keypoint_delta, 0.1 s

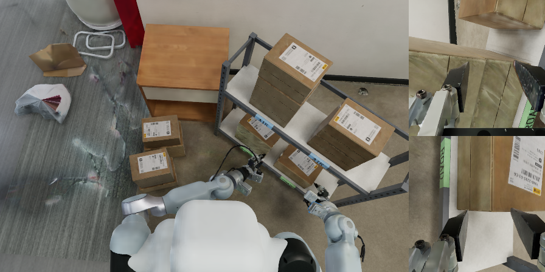R 513 1295 217, 4 77 63, 46 -58 67, 47. L 294 1292 354, 71 45 54, -12 84 -53, 47. Camera 1519, 1 94 34, 100 -1 0

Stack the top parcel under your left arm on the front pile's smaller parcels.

R464481489485497506481487513 L460450490501494506481509514
